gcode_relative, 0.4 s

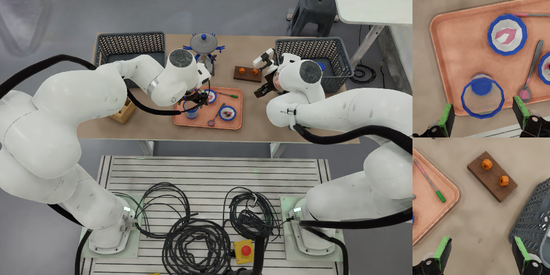R 479 -219 117, 49 18 -85, 58 -80 17, 81. L 402 89 87, 17 -4 -99, -16 -99 1, 81. Camera -226 25 1047, 45 0 -89, 1 -100 1

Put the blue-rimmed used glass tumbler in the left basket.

T2 G91 G1 X3.0 Y-0.7 Z-19.5 A0.2 B-0.1 C2.6 S77.2
